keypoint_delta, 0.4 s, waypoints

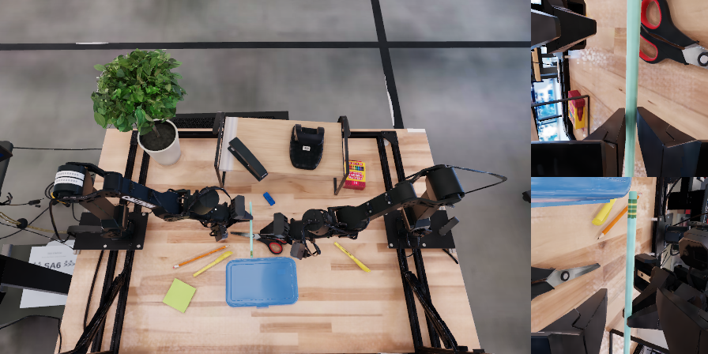R 15 939 255, -89 46 1, -46 -89 0, 32. L -43 960 310, 85 52 2, -52 85 -5, 6. Camera 1051, 1 91 42, 100 -1 0

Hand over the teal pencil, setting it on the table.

R500500500502504500498496500 L506501499506489500499499498
